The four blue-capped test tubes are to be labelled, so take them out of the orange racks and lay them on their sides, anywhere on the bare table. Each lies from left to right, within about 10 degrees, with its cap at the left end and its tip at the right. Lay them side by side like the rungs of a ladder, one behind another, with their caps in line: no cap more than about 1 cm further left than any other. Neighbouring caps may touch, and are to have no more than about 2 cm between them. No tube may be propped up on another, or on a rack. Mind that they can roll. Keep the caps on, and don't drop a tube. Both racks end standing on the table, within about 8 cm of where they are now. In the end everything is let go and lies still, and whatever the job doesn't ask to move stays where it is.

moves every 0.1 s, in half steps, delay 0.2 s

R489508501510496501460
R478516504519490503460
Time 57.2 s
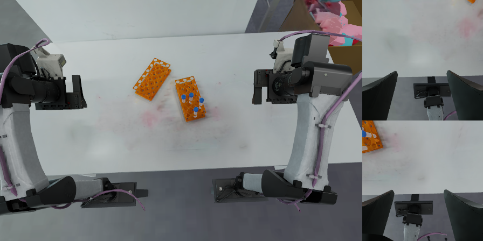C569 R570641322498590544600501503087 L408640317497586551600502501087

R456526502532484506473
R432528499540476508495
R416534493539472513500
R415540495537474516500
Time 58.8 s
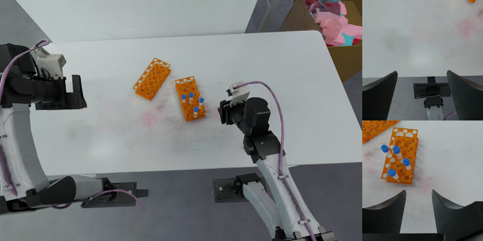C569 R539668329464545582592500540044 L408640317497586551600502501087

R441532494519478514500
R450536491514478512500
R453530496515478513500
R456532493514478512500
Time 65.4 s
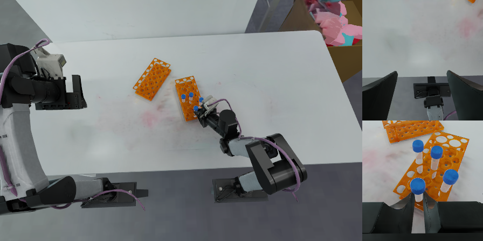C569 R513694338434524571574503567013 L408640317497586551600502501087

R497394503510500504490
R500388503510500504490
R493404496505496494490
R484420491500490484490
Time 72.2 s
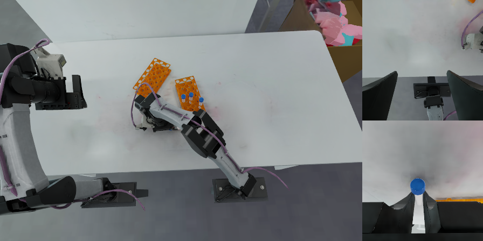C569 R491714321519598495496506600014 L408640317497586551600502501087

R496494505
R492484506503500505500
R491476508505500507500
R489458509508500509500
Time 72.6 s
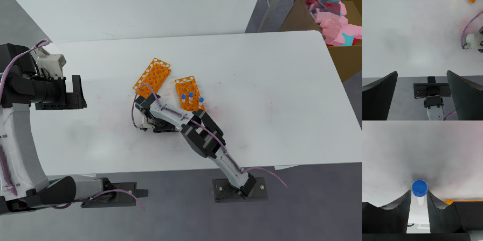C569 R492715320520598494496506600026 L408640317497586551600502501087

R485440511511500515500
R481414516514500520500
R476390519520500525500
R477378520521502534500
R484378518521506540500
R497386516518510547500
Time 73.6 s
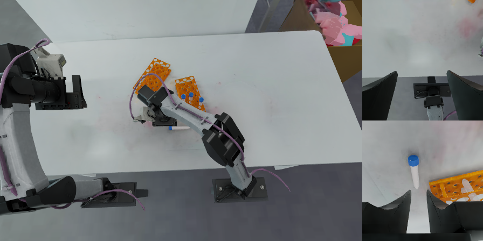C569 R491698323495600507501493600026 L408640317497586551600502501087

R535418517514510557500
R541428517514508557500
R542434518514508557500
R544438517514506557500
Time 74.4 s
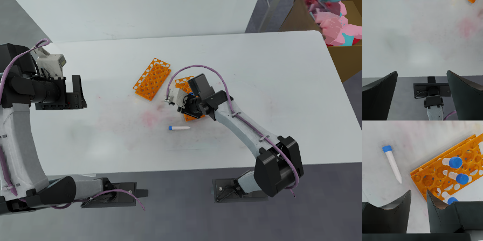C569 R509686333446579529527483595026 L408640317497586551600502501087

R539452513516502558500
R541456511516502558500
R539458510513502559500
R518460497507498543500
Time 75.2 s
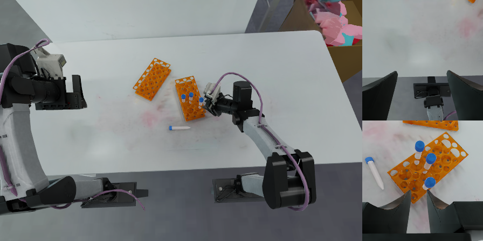C569 R524684341421541547545485588026 L408640317497586551600502501087

R507482495498498527500
R507486501500498524500
R511490502497500524500
R510492501497500524500
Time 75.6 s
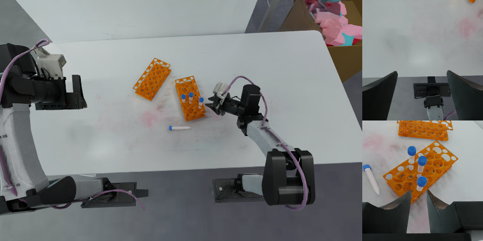C569 R526683343418530549547486587026 L408640317497586551600502501087

R508488499497500521500
R504492498494500519500
R502494501497500519500
R502492501497500516500
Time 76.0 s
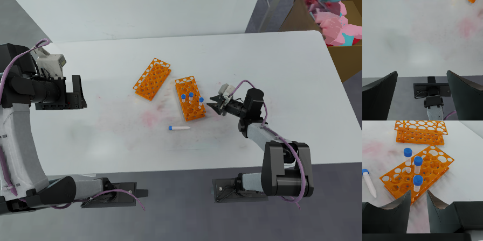C569 R528684344416520551550490586026 L408640317497586551600502501087

R501492498492500512500
R503486500495500506500
R503480503
R503480503
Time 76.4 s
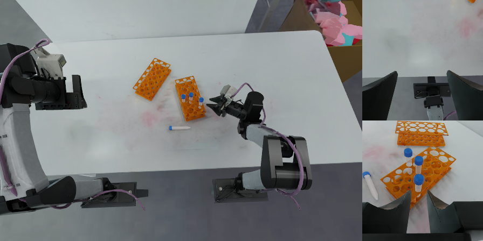C569 R527686344416517551551493586026 L408640317497586551600502501087

R505480504
R503480505
R500478506
R500478506
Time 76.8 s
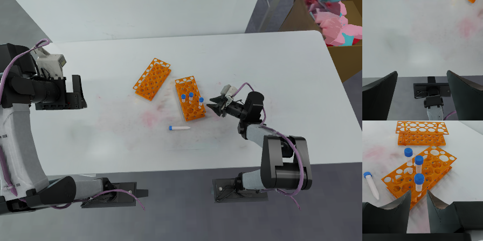C569 R528686343416517551551495586026 L408640317497586551600502501087

R501478508507500501500
R501482508507500501500
R501486508
R500490506
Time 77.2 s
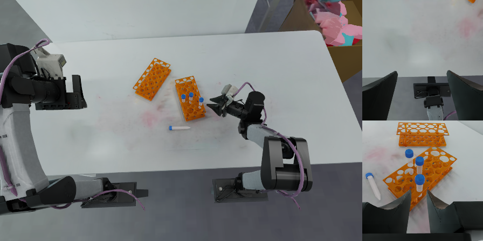C569 R528685343416516551551496586026 L408640317497586551600502501087

R500494503
hold
hold
hold
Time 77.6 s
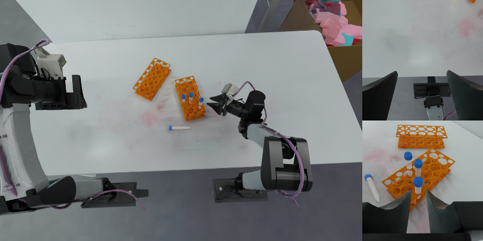C569 R528683344415515551551494586026 L408640317497586551600502501087

hold
R499514502496500499516
R497530503492500501516
R493546508489500501510
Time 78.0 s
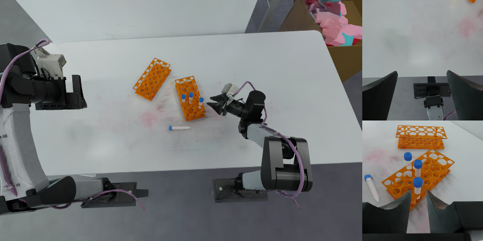C569 R528683344415515551551494586033 L408640317497586550600502501087

R487564509483498501500
R478566510482496500500
R475556513484496500500
R472544510487496499500
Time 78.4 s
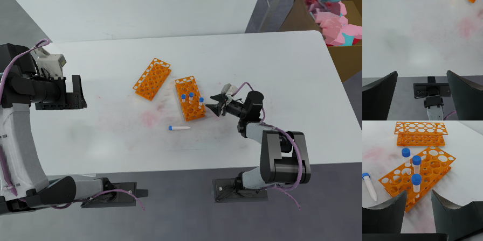C569 R528689345415517551551498586042 L408640317497586550600502501087

R474538509490496499500
R477534509493498499500
R478530510493498499500
R478532507491498498500
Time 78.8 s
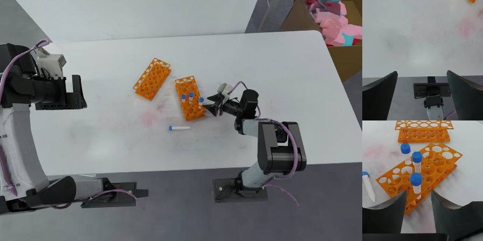C569 R524692347414517547548500588042 L408640317497586550600502501087

R481530507491498498500
R479530506494498498500
R479530506494498498500
R483528504493500499500
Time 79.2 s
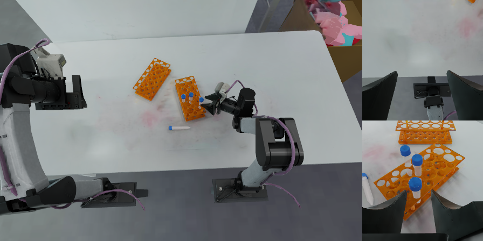C569 R522693349413517546547500589042 L408640317497586550600502501087

R487526502493500499500
R492526501493502499500
R492526501494502498500
R493526499493500496500
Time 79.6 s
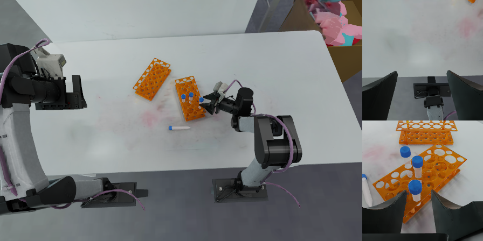C569 R521693349412517545546500589042 L408640317497586550600502501087

R491526498491500498500
R494522498494500498500
R497514500
R500506500
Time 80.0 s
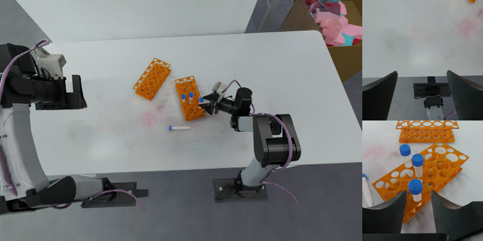C569 R520695349412518545546502589042 L408640317497586550600502501087

hold
hold
hold
R498500499500500500460
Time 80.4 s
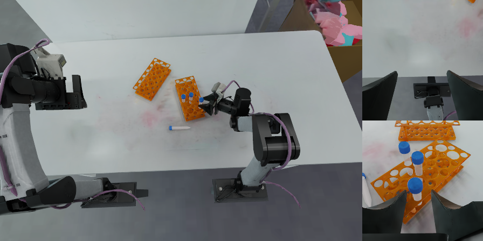C569 R520696349413519545546502589042 L408640317497586550600502501087

R498500496500500500460
R498498496500500500478
R498498496500500500487
R498496499500500500487
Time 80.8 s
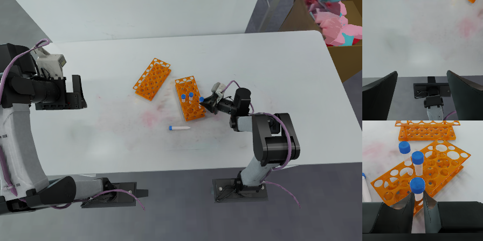C569 R520696349413519545546502589014 L408640317497586550600502501087

R498494499500500500487
R497484503
R496474505
R496454505
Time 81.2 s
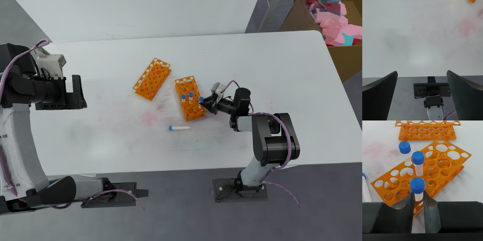C569 R520697349413520545546502589014 L408640317497586550600502501087

R499436504
R499410507509500502490
R499396507511500502490
R499386504511500502490
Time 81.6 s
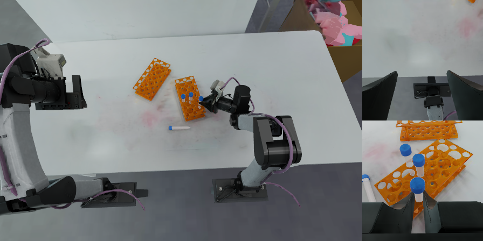C569 R519694349413522544546507589014 L408640317497586550600502501087

R500382503511500502490
R489402491502500494490
R479426479494500489490
R468456470489500480490
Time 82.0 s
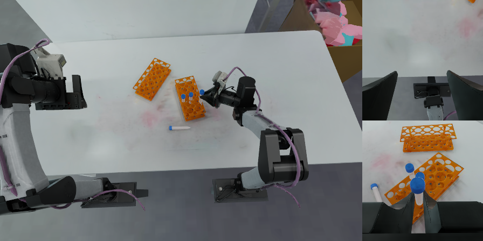C569 R519680349413523543546508588014 L408640317497586550600502501087

R467476468488500471490
R468492470489498464490
R471496475492496461490
R473500479496494459490
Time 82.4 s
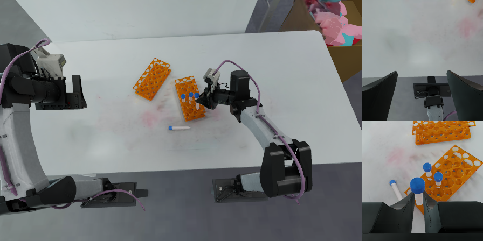C569 R513678341416541535545519587014 L408640317497586550600502501087

R473508482497492458490
R473524482495490456490
R476536482494490455490
R476536482495488454490
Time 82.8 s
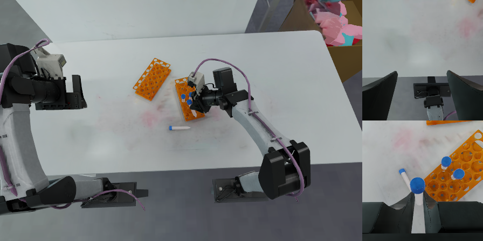C569 R507679333425562523543518589014 L408640317497586550600502501087

R476534482495486454490
R476534482500484455490
R478536483501484456490
R479538482501482456490
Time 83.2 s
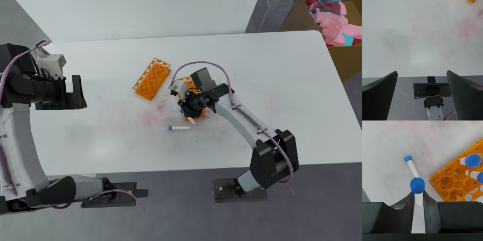C569 R502686326442581510538515591014 L408640317497586550600502501087

R478540483501480456490
R478542483502478454490
R479542482504478456490
R479544484505476457490
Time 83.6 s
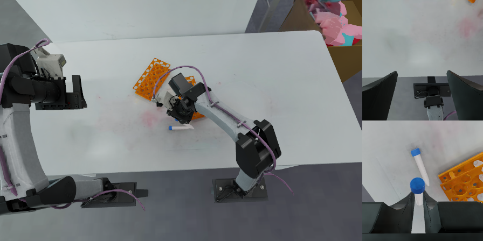C569 R497694320467594499527510596014 L408640317497586550600502501087

R481544486506476460490
R490530496505484473490
R494528498505486476490
R496524499505486476490
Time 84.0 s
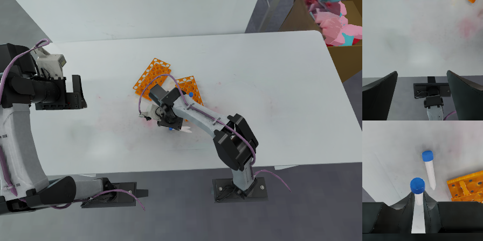C569 R493700315487599496516506599014 L408640317497586550600502501087

R490528496505484476490
R493524496504488483490
R499518502503490484490
R500514506505490485490
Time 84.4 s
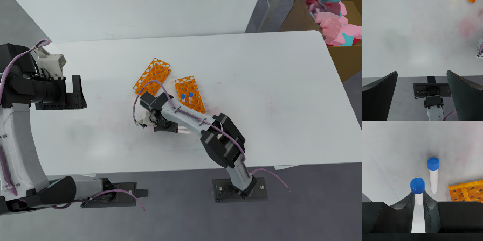C569 R491705314500600496508504600013 L408640317497586550600502501087

R499518504503490487490
R498520499502488486490
R500516500501492487490
R500514503502492489490
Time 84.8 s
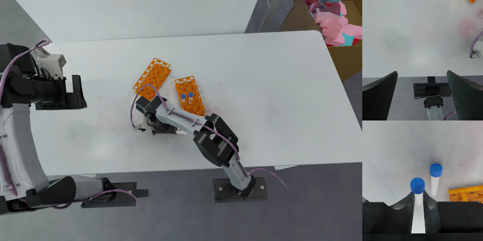C569 R491708313508600497501503600013 L408640317497586550600502501087

R502516504502492489490
R502512504502494491490
R503508503502496494490
R503504503
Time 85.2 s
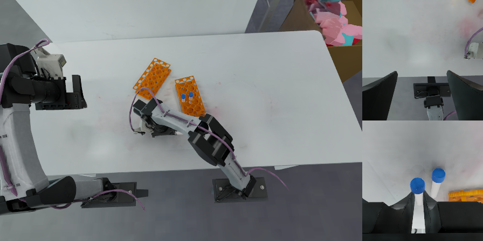C569 R491710313514599498497503600013 L408640317497586550600502501087

R503502503
hold
hold
R504510501498500496490
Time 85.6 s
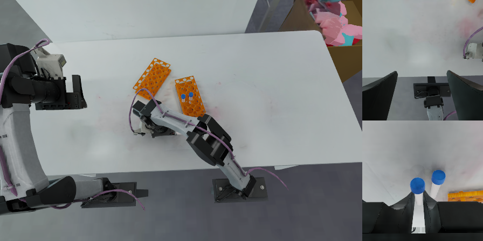C569 R491710313515599499497502600013 L408640317497586550600502501087

R506518500
R507520498495500496490
R507520498495500496490
R508522497495500493490
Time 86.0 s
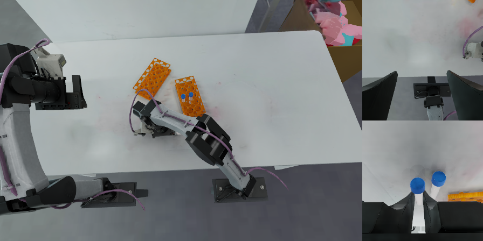C569 R491711313516599498496502600013 L408640317497586550600502501087

R507520498495502496490
R507518498495502496490
R506514500
R506510500
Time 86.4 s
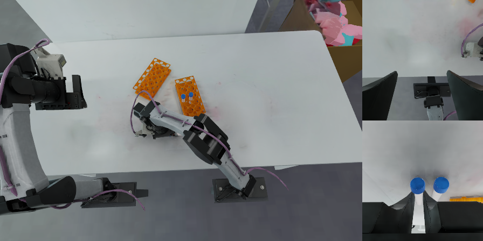C569 R492714313518598496496504600013 L408640317497586550600502501087

R506510500
R506510500
R506510500
R506510500
R506510500
R506510500
R505508497
R505508497
R505508497
R505508497
R504508495
R504508495
R504508495
R505508497
R505506497
R504506495
R504506495
R501504498498500499514
R500500503500500500514
R500498503500500500512
R496492505
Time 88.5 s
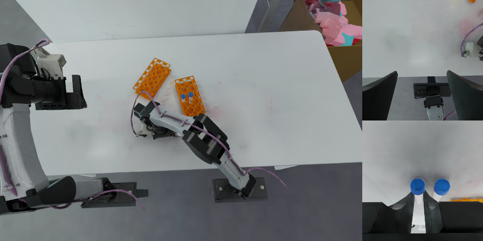C569 R492715312520598496496505600020 L408640317497586550600502501087

R495482506503500505500
R492472506505500507500
R489454509508500512500
R487436512510500516500
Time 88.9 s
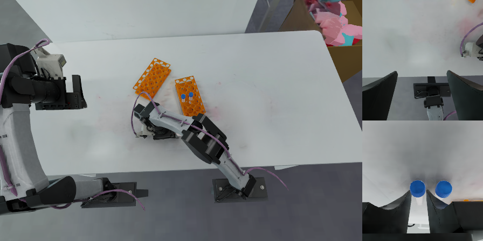C569 R492715312520598495496506600026 L408640317497586550600502501087

R483412514514500523500
R477388517519500530500
R485380527521502540500
R497386534520506544500
R516404540516508548500
R524416542515510553500
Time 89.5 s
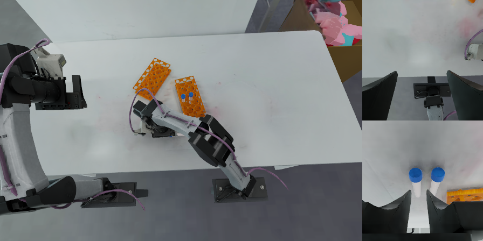C569 R491708314511599501496499600026 L408640317497586550600502501087

R525420538514508557500
R522420535514508557500
R519420533513506559500
R519422533513506559500
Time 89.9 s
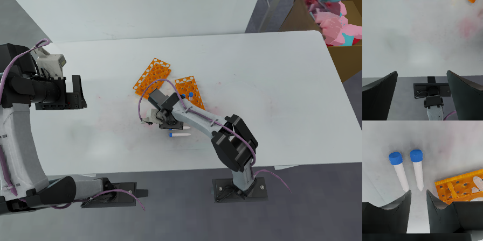C569 R497702322485598509506492599026 L408640317497586550600502501087

R521424531514504560500
R519424530514504560500
R518422529514502560500
R516424530516502558500
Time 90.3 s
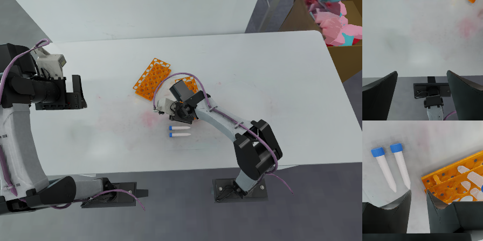C569 R502699328463592516515489598026 L408640317497586550600502501087

R516424530517502560500
R516422527517502560500
R517422526516502561500
R515420526516502561500
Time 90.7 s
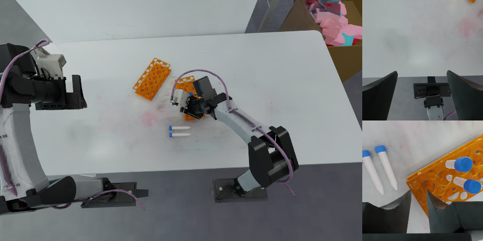C569 R507696336442578524524488596026 L408640317497586550600502501087

R516422524514502560500
R516422522513502559500
R516426519511502557500
R511430512508500552500
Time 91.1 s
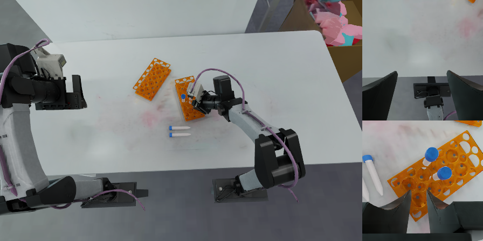C569 R513693344425557534533487593026 L408640317497586550600502501087

R507442504503498545500
R504454501500498537500
R503466500495498530500
R504468501496498526500
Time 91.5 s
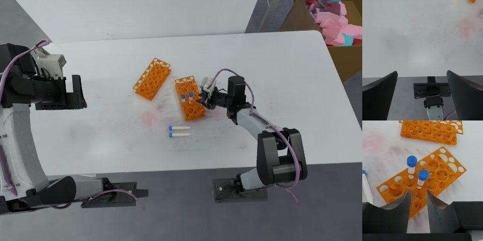C569 R516687349416535542540487591026 L408640317497586550600502501087

R505468504497498524500
R505468504499498520500
R502474501499500520500
R500474503501500520500
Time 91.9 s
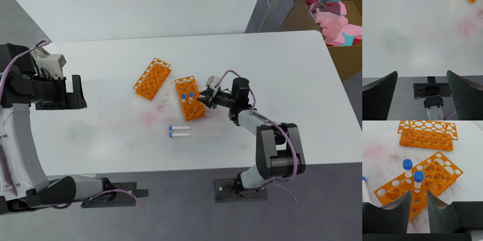C569 R517687351413525542542492591026 L408640317497586550600502501087

R500478500497500516500
R500478497494498510500
R500470497499498507500
R500466500503498505500
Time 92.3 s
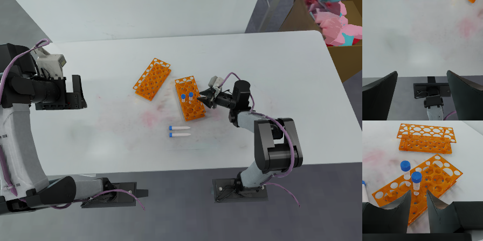C569 R517688352412519543543495590026 L408640317497586550600502501087

R502466501505500504500
R502466501505500504500
R503466503505500504500
R502468501506500502500
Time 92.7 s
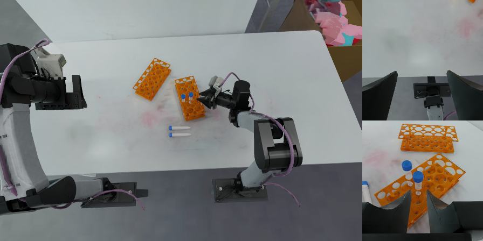C569 R517688351411518542543498590026 L408640317497586550600502501087

R500470503509500502500
R499476504507500501500
R500488503
R500494503
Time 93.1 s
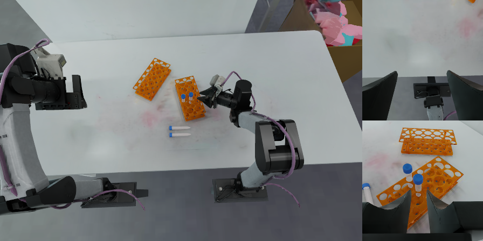C569 R517684351411516543543497590026 L408640317497586550600502501087

R500496503
R500496503
R500496503
R500496503
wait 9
